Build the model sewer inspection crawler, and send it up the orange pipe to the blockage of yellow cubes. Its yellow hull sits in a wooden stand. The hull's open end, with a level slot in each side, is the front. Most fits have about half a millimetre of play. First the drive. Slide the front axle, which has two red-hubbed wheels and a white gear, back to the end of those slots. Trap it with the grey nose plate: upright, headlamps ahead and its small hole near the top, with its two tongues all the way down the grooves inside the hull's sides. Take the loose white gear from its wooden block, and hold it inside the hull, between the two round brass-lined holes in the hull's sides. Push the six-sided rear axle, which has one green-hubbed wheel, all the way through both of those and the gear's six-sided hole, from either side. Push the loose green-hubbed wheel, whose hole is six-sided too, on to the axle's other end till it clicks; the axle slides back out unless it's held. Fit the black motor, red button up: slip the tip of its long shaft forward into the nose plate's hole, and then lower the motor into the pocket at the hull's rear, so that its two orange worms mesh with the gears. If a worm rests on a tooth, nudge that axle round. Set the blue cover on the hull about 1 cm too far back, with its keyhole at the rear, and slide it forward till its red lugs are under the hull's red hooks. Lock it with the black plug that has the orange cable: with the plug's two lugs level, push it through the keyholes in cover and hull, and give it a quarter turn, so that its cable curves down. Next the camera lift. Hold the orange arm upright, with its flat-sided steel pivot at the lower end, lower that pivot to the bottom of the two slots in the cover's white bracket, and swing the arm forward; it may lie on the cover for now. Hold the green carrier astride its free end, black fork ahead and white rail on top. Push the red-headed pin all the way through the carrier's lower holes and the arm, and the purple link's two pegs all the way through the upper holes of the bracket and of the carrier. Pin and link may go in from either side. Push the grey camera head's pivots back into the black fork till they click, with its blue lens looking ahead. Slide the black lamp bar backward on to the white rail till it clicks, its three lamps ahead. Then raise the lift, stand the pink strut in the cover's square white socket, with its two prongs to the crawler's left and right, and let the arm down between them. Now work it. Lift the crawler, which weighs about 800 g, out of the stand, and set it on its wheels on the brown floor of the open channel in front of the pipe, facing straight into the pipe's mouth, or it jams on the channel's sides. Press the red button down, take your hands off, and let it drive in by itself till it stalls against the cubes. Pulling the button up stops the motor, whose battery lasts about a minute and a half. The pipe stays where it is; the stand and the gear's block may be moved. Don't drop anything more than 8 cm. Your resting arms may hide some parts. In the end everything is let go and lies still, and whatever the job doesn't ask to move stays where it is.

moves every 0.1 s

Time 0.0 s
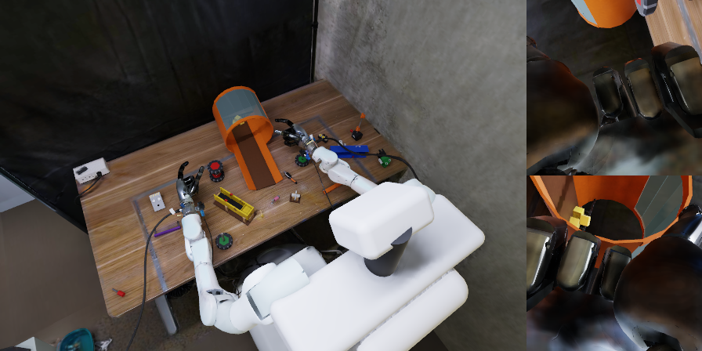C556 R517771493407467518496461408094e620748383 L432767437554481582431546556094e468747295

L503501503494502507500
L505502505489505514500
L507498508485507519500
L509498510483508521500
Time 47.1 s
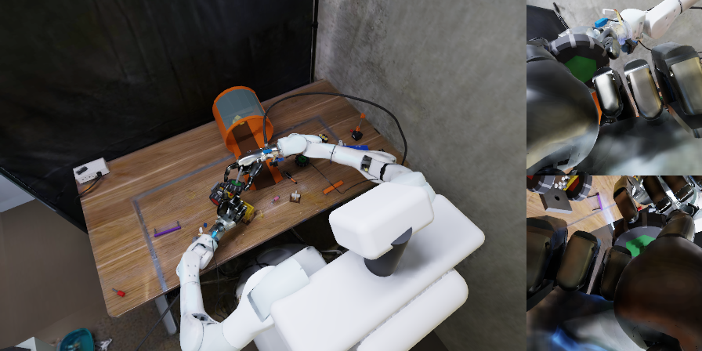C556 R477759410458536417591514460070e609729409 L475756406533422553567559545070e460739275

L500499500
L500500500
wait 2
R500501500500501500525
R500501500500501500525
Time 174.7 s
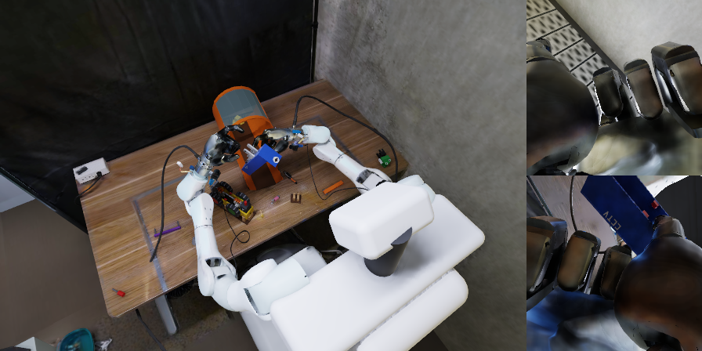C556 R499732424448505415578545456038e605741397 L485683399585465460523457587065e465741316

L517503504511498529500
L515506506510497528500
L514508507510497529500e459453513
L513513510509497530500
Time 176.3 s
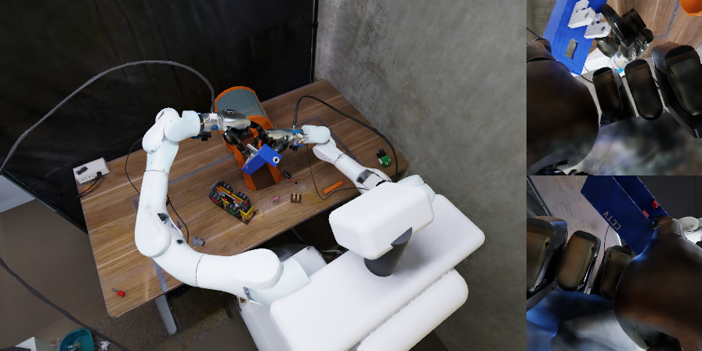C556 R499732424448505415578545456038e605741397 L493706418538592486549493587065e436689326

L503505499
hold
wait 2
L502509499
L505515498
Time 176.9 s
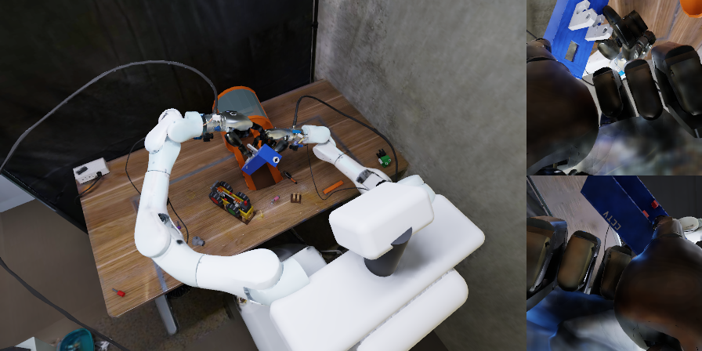C556 R499732424448505415578545456038e605741397 L494708418537592486549494587066e436689325

L505519496
L505515497
L503511498
L503509498
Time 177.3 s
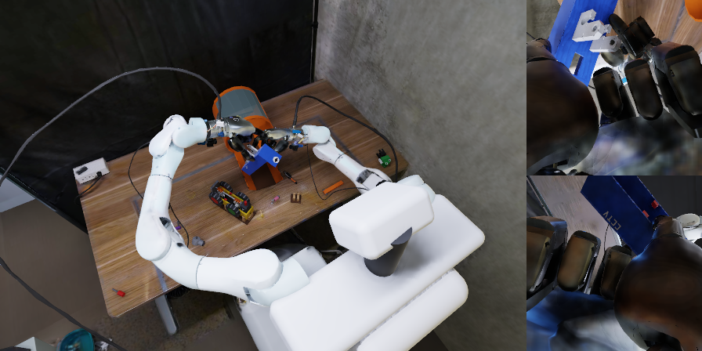C556 R499732424448505415578545456038e605741397 L496712417537592486549494587066e436692324

L502509499
L502509499
L502509498501500500500
L502509498
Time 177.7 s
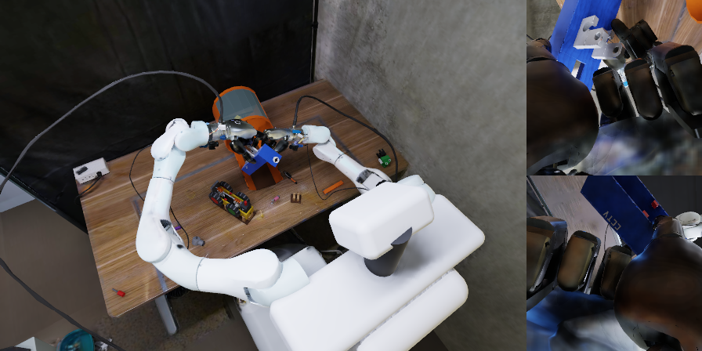C556 R499732424448505415578545456038e605741397 L497715417537592486549494587066e436693323

L501506498
L500502499500500500460
L499501500500500500460
L499500500500500500460
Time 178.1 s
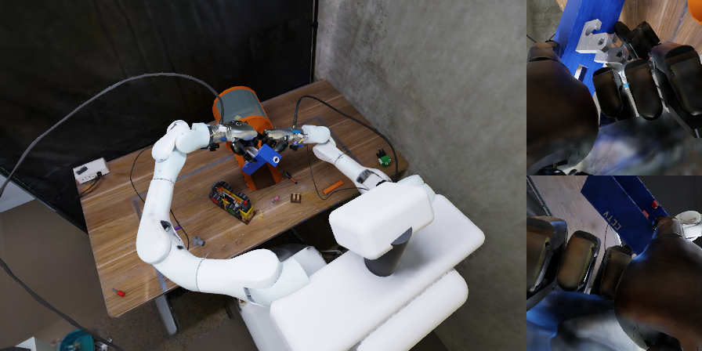C556 R499732424448505415578545456038e605741397 L497716416537592486549493587048e436694322

L499500500500500500460
L499501500500500500460
hold
hold
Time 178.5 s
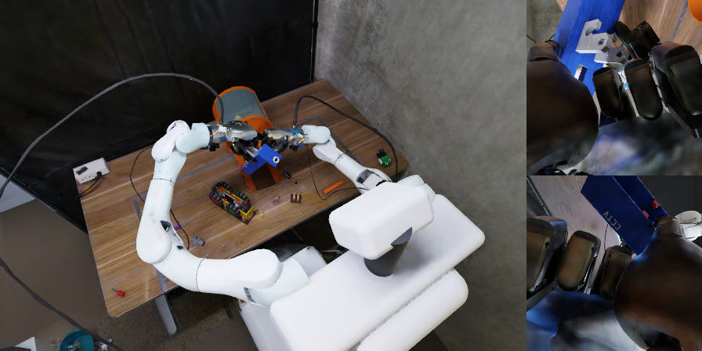C556 R499732424448505415578545456038e605741397 L497716416537592486549493587048e436694322

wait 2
R500500500500500500519
R500500500500500500519
R500500500500500500517
hold
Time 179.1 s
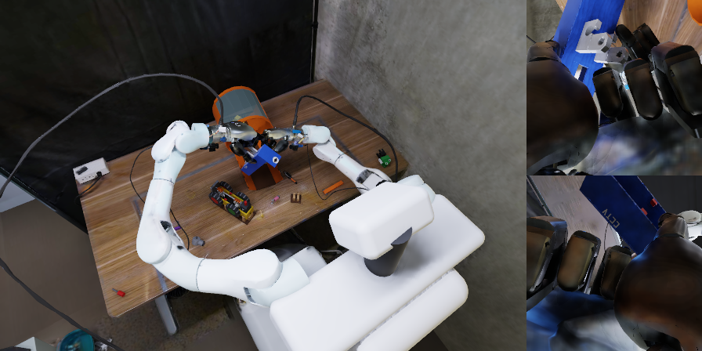C556 R499732424448505415578545456051e605740397 L497717416537592486549494587048e436694322

hold
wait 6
R511490509
R522479517
R535475529497501498500 L496490497504500508490
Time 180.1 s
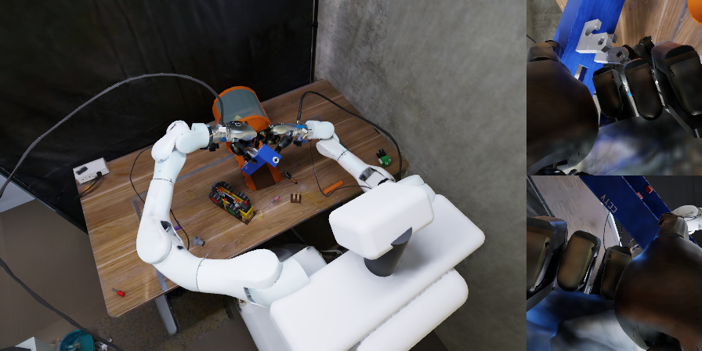C556 R503728427449505414578545456051e607739399 L497717416537592486549493587048e436694322

R542477533495501496500 L491480493508501515490
R537500530487502491500 L488482490513502522490
R529520525480503488500 L485494489515502525490
R514540513475503485500 L487514486515502526490
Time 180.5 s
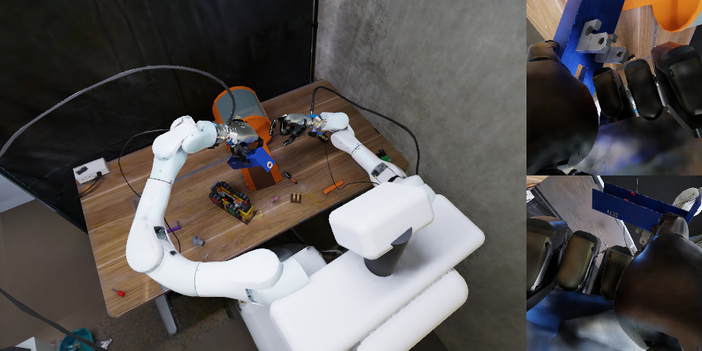C556 R517727440446492416580524446052e618737400 L491714413505600503552495585048e432688314

R502545506474503485500e523503490 L487528486515502526490
R484549494475502486500e514505489 L490547484513503525490
R472554486476501486500 L491559484512503523490
R462552478479501488500 L494567483510503520490
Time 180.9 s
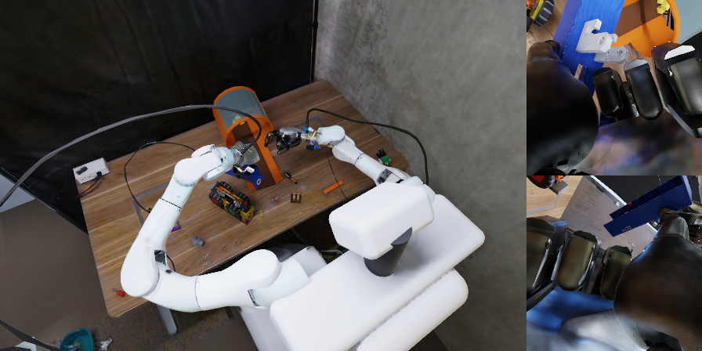C556 R510745439439475425579490439052e622739396 L484733409469592524555496583048e431692301

R458547475481501489500 L497569483508502517490
R455542472483500491500 L499568485506502514490
R454540472485500492500 L501568485505502511490
R455535474487500494500 L502563487503501508490e511532480
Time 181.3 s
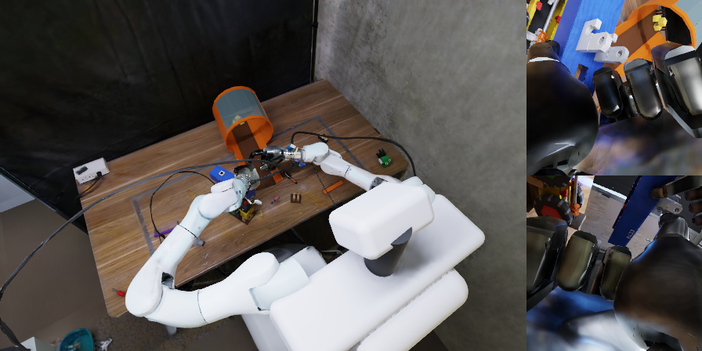C556 R493761430434467432575467443052e616744392 L480757406451579536557499582048e434701291

R458530476489500495500 L503557487501501505490e511531485
R463524480492500496500 L504544492501500503490
R467520481494500497500 L502536494
R481511489497500499500 L503522496
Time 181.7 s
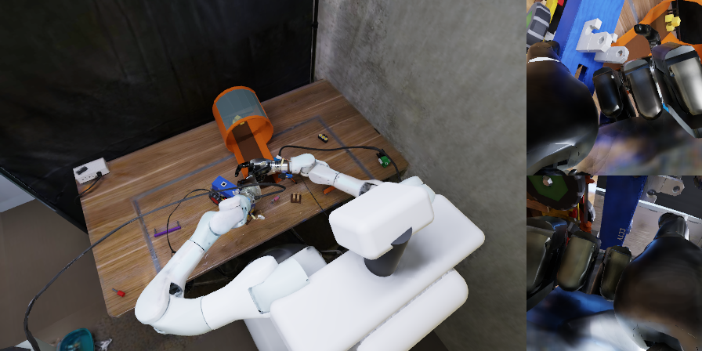C556 R480769423432464436573458446052e608746389 L481773404447576537557500582048e437709287

R492504494 L501510497
R499501499
hold
hold
R499501499
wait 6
L500503500500501501490
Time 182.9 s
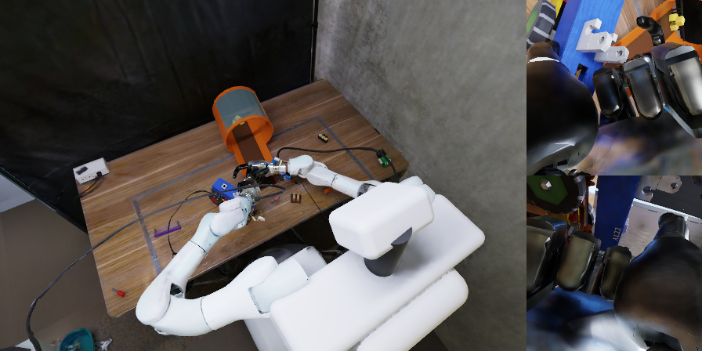C556 R479770423432463436573457447052e606746389 L481774403447576537557500582048e437710287

L501506500
L502507499
L501506498
L500504499
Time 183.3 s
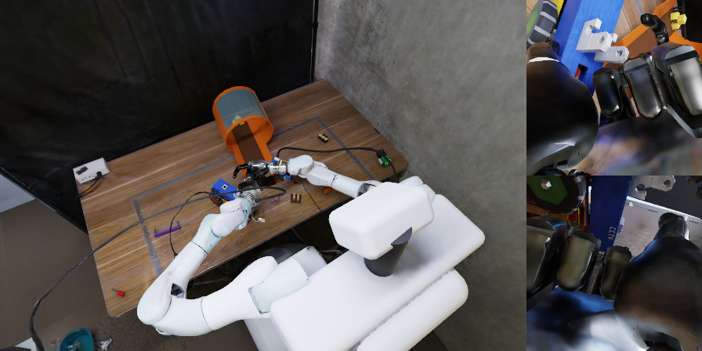C556 R479770423432463436573457447052e606746389 L481776403447576537558500582048e437711287

L500504499
L500504500
L501504500
L501504500
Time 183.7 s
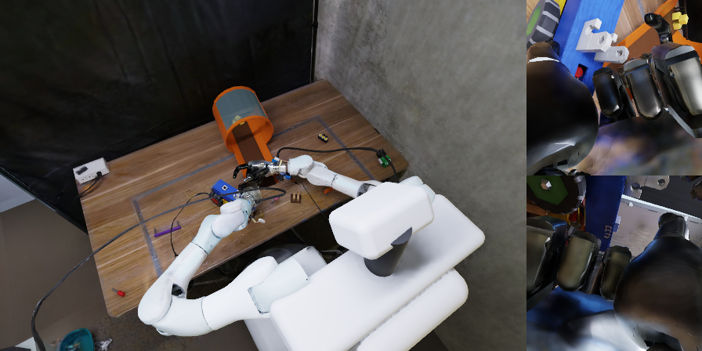C556 R479770423432463436573457447052e606746389 L481778403447576537558500582048e438712287

L500504500
L500504500
L500504500e503507498
L501506500e504508498
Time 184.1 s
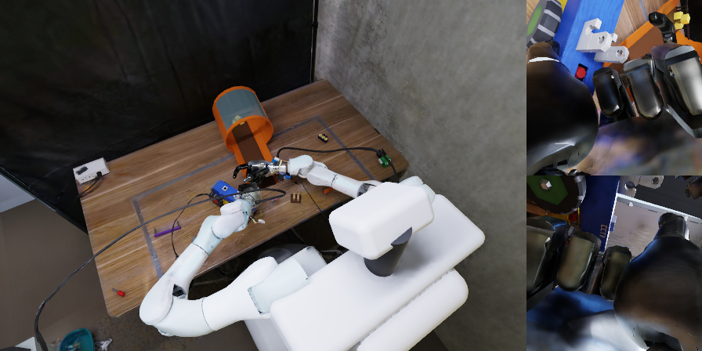C556 R479770423432463436573457447052e606746389 L481779403447576537558500582048e438713287

L500506500
L500505500
L500504500
L501504500
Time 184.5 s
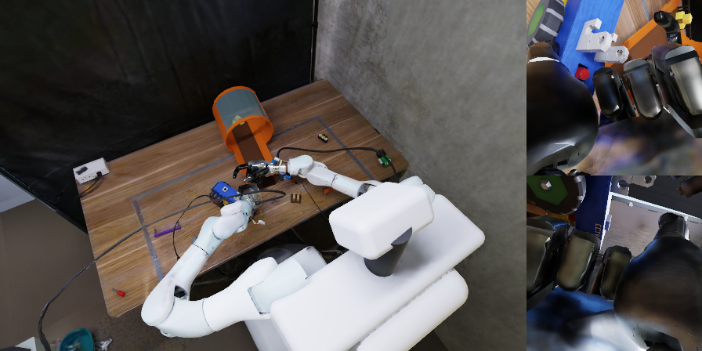C556 R479770423432463436573457447052e606746389 L481782403447576537558500582048e439714286

L501504499
L500505500
L500505500
L501505500
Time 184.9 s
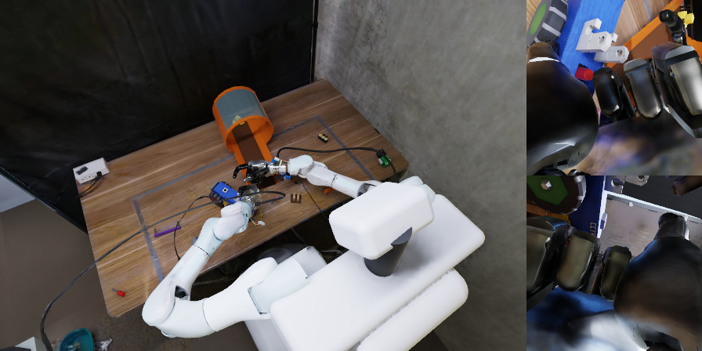C556 R479770423432463436573457447052e606746389 L481783403447576537558500582048e439715286

L501504499
L501503499
L501502500
L501502499
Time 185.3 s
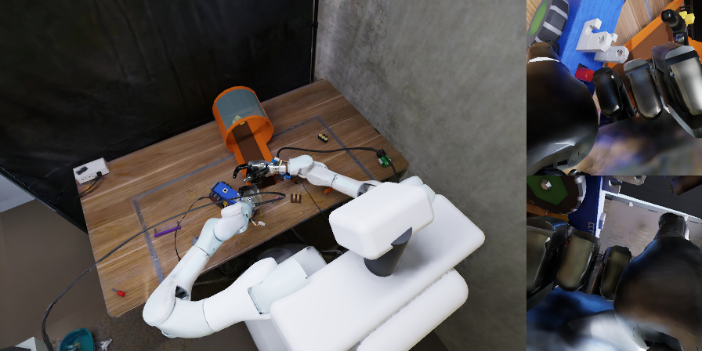C556 R479770423432463436573457447052e606746389 L481784404447576537558500582048e440715286

L500500500
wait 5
L500500499
L499500500
L498500501
L496501502
L496501503
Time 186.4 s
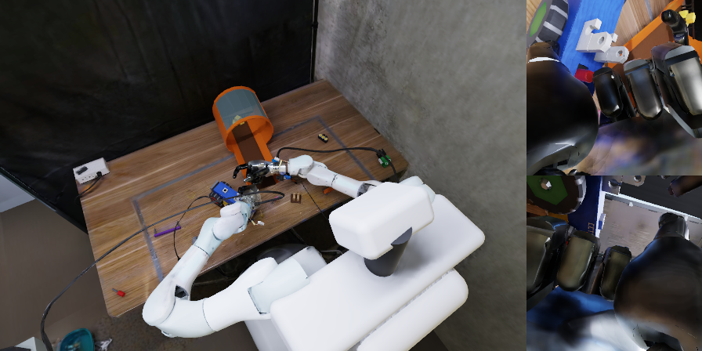C556 R479770423432463436573457447052e606746389 L481784404447576537558500581048e439715286

L500500500
L500500500
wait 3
L501500499
L502501498500500499490
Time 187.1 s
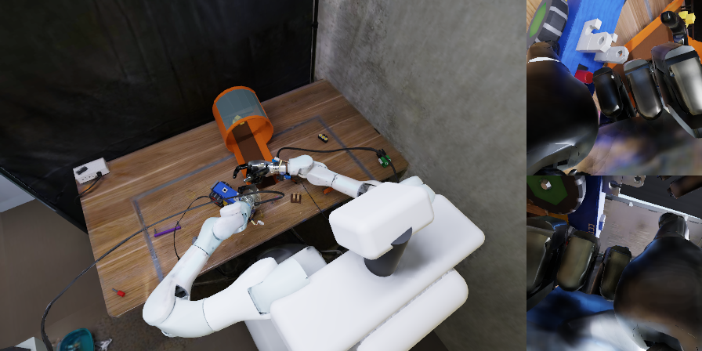C556 R479770423432463436573457447052e606746389 L481784404447576537558500582048e439715286

L500501499
L498501500
L498501501
L500500500
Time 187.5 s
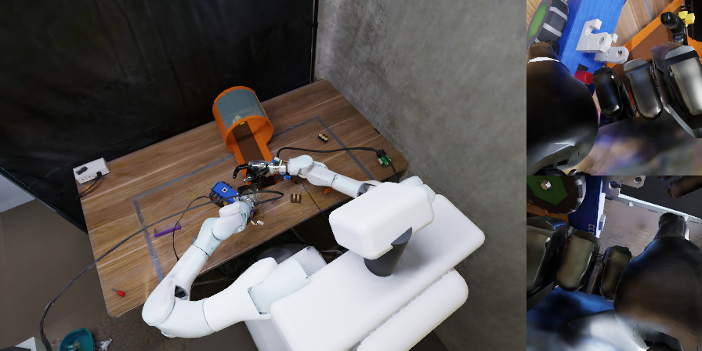C556 R479770423432463436573457447052e606746389 L480784404448577537558500582048e439715286

L500500500
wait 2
L500501499501500501490
L500502499501501501490
L500501498500502500490
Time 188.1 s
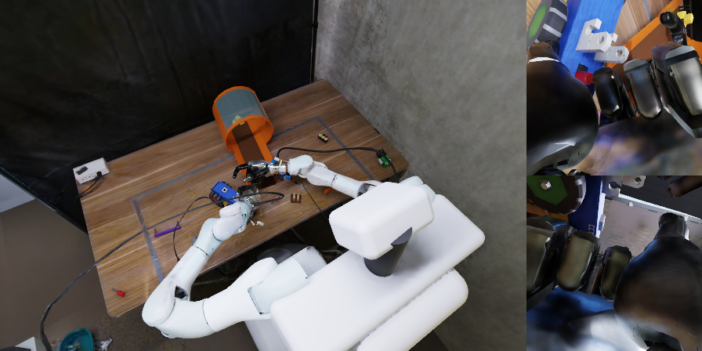C556 R479770423432463436573457447052e606746389 L480784404447576538558499581048e439715286

L500500500500500500490
hold
hold
hold
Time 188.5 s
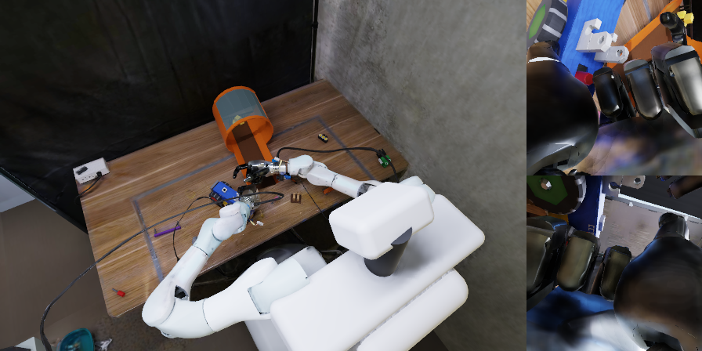C556 R479770423432463436573457447052e606746389 L480784404447576538558500581048e439715286

hold
hold
hold
L499500500
L498500501
L497500501
L496500502
L497500502
L500500500
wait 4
L499500500
L499499501
L498499501
L498499501
L497499502
L496499502
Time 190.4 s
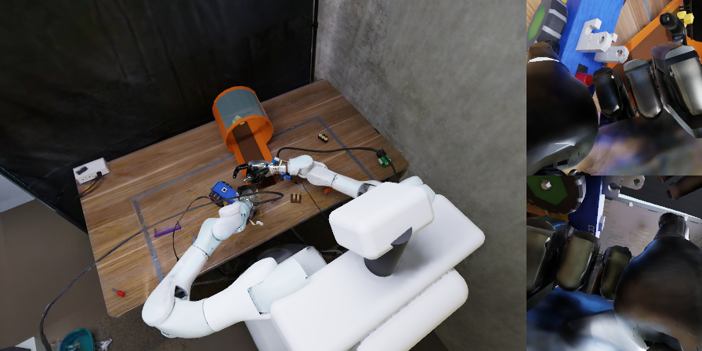C556 R479770423432463436573457447052e606746389 L480784404447576538558500581048e439715286

L497499502
L498499502
L498499501
L498499501
L498499501
L498499501
L498499501
L498499501
L498499501
L498499501
